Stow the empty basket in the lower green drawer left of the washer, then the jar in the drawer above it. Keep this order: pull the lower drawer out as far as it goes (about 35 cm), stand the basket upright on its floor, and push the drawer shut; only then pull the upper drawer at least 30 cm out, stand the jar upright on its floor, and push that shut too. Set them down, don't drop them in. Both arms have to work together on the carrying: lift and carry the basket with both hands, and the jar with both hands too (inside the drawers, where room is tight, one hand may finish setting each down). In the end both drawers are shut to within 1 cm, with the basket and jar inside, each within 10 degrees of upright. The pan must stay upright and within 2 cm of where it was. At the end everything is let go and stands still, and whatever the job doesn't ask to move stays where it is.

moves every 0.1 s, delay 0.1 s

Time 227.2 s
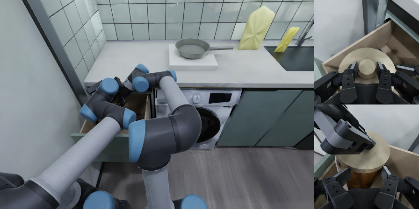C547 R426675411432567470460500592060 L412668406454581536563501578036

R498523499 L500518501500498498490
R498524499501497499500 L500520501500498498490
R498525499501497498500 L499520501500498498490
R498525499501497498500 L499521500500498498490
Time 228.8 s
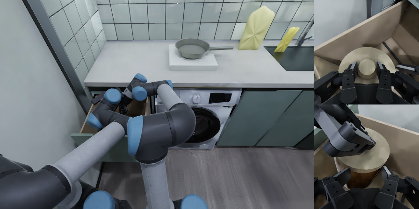C547 R426695412437571468455500589060 L412689405455584530558501582036

R498525499501497498500 L499520501500497498490
R498526499501497498500 L499521501501497498490
R499521498 L500516501501498498490
R499521498 L500516501501498498490
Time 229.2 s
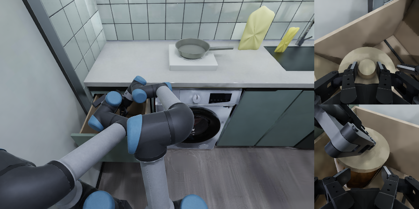C547 R426701413439572467453500588060 L412695405456585529556501583036

R499522498501498499500 L500516502
R499523499 L500518502500498498490
R498525499501498498500 L499519502500498498490
R498525499 L499520502500498498490
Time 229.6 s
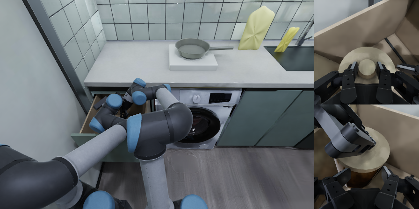C547 R426706413440573467452500588060 L412700405456585528555501583036

R498526499501498498500 L499521502500497498490
R499521498 L499516501500498498490
R499521498 L500517501
R499522498 L500517501
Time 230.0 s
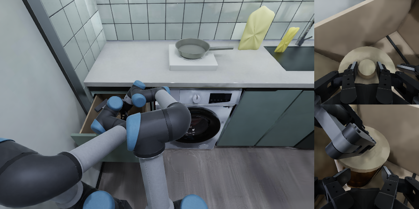C547 R426712413442575467451500587060 L412706405457586527554501584036

R499523498 L500518502
R499525498 L500520502
R499525498 L499520502
R499525497 L499521502
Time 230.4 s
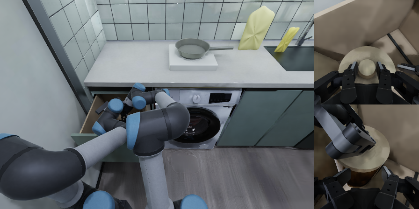C547 R426717413442575467451500587060 L412711405457587526554501584036

R499525497 L499520502
R499522497 L500517502
R499521497 L500515502
R499519497 L500514502
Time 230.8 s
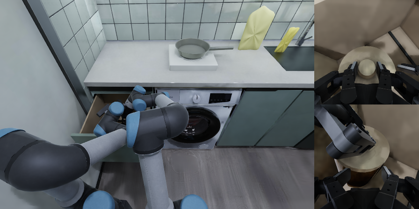C547 R426722413442575467450500587060 L412717405457587526554501584036

R499518497 L500513502
R499517497 L500512502
R499516497 L500511502
R499514498 L500509503
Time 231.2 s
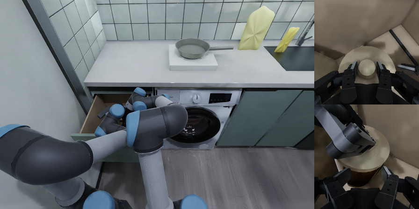C547 R426726413442575467450500587060 L412721405457587526554501584036

R499513498 L500508503
R499512498 L500507503
R499511498 L500506503
R499510497 L500505502
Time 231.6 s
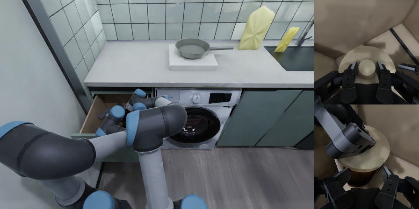C547 R425729413443575467450500587060 L412723405457587526554501584036

R499509497 L500504502
R499508497 L500503502
R500507497 L500503503
R500507498 L500502503
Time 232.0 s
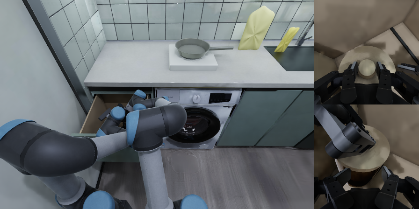C547 R425731413443575467450500587060 L412725405457587526554501584036

R500506498 L500502503
R500506498 L500502502
R500506498 L499502501
R500505497 L499503501
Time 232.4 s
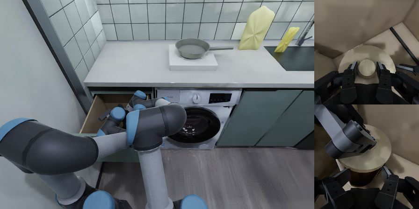C547 R425733413443575467450500587060 L412726406457587527554500584036

R500505497 L499503501
R500505497 L500503501
R500506497 L500503501
R499506497 L500503501
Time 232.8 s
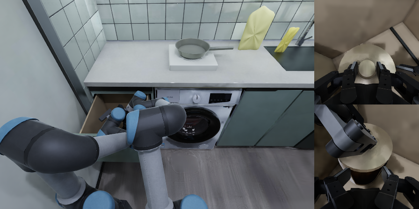C547 R425734413443575467450500587060 L412727406457586527554500584036

R499506497 L500503501
R499505498 L500503501
R500504498 L500502501
R500504497
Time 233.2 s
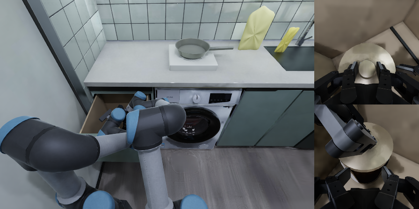C547 R425734413442575467450500587060 L412728406457586527554500584036

R500503497
R500503496
R500503496
R500503496
R500503496
R500503496
R500503496
R506499499 L500497499500500500514
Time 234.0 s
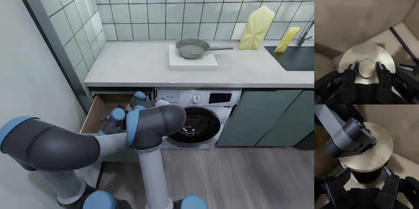C547 R425735413442575468450499587060 L412728406457586527554500584036

R511495503 L500493499500500500510
R513472502 L500480499500500500510
R513449502 L500468500500500499510
R513428501 L498456497498503498507
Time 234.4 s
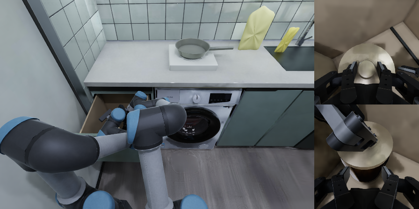C547 R427733413443575466450501587060 L412727405457586527554500584043

R513414500 L497450493497507497500
R510430500 L496459493497506498500
R512432500501501500500 L494460487495512496500
R515434502501503500500 L491461481493517495500
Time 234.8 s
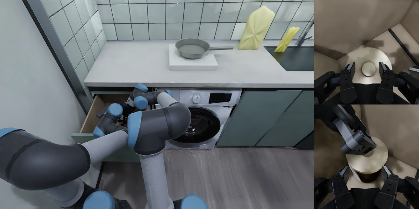C547 R429716413443575466450501587060 L411717404460588526557502582046

R520433504501505500500 L489459476491522494500
R525431506501507500500 L487457471489525493500
R529431507501509501500 L486456469488526493500
R532432509501510501500 L486456468488527492500
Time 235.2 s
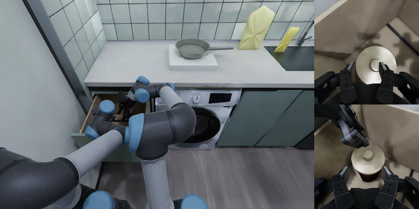C547 R433701414442575468453501588060 L409709399468591525570505571046

R533432509501511501500 L486456467488528492500
R534432509501511501500 L486455467488528492500
R536434509501512501500 L487455465488528492500
R538435508501513501500 L487455464488528492500
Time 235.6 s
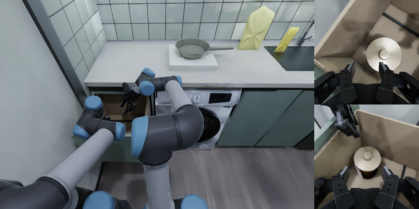C547 R441686415439575473460501592060 L406699391479595521585508553046

R540438507500514501500 L490456461488528492500
R541441506500515501500 L492457458488528492500
R543445505500517502500 L495458454488528492500
R545447504500518502500 L497459451488528492500
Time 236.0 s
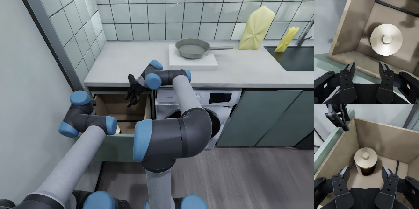C547 R450672417436574480471501596060 L403690382489598514595507530046

R547450503501519502500 L498459449488528492500
R548453501500519502500 L499459447488528492500
R537465500500515502500 L499468459491521494500
R526477499500510502500 L499476472494514496500
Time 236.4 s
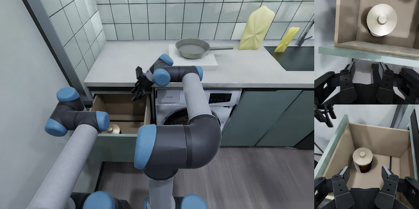C547 R461660418433573490486500599060 L402681370497600504600503506046

R515487499500506501500 L499485484497507497500
R508493498500503501500 L499490492499503499500
R505496498 L499493496
R503498498 L499494498
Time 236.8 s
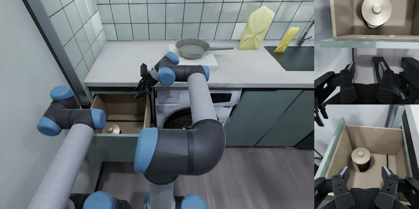C547 R465656418431573494492500600060 L402678365499600500600501497046

R502499499 L499495499
L499497500
hold
hold
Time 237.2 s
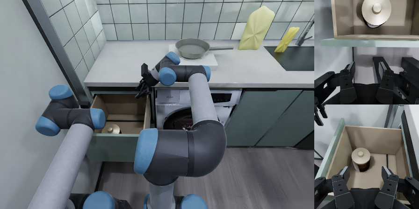C547 R466655417431572495493500600060 L402676364499600500600501497046

hold
hold
hold
R500500500 L500507500500500500489
R501499500 L500513501500500500489
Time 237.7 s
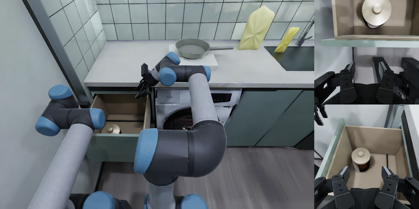C547 R466655417431572495493500600060 L402676364499600501600501497046

R502498500500501500500 L500519500500501499489
R502498500 L500523500
R503497500 L500525500
R503497500 L501526500
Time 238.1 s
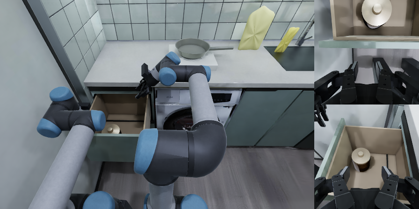C547 R466655417431572495493500600060 L402680365500600501600500497035

R503497500500502500500 L501527500
R503497500 L501525500
R503497500 L500525500
R503497500 L500525500
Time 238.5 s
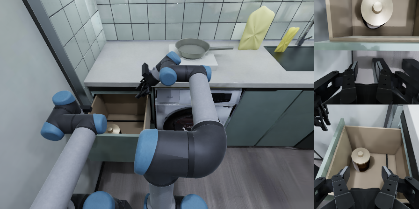C547 R467654417431572496494500600060 L402685365500600501600500497035

R503497500 L500526500
R504497500500502500500 L500527500
R504497500 L501527500
R504497500 L501527500500500500500
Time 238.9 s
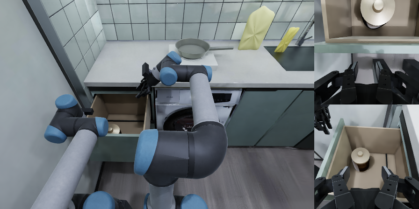C547 R467654417431572496495500600060 L402691365500600501600500497035

R504497500 L501527500
R503497500 L501525500
R503497500500502500500 L501519505502501500500
R503497500 L501514511503501500500
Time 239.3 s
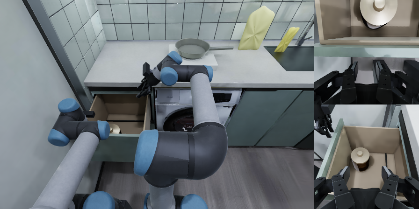C547 R468653417431572497496500600060 L402696366500600502600500497035

R503496500 L501509517504501500500
R503497500 L501506521505501500500
R504497500500502501500 L501505523506500500500
R504497500 L501504524506500500500
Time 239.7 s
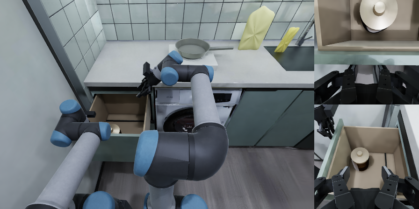C547 R469653417431572498497500600060 L402699369500600505600500497035

R504497500 L501503524506500500500
R503497500 L501503520505500500500
R503497500 L501503521505501500500
R503497500500502500500 L501503522505501500500
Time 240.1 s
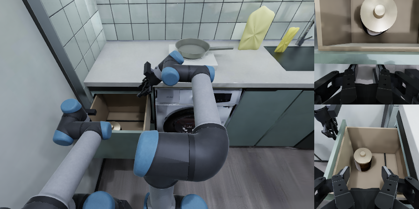C547 R470652417431572498498500600060 L402699375500599511600500497035

R503497500 L501502523506501500500
R503496500 L501502525506501500500
R504497500 L501501526507500500500
R504497500 L501501526507500500500
